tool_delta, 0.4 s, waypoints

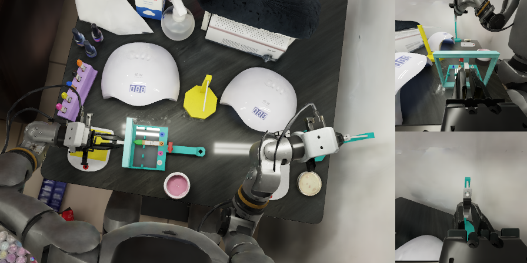R 374 669 75, 96 21 18, 19 -1 -98, 13. L -94 781 75, 99 14 -8, -8 -2 -100, 7. Camera 859, 11 99 13, 99 -11 0

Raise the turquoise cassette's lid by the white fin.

R500500500500500500495 L497499494501506500515
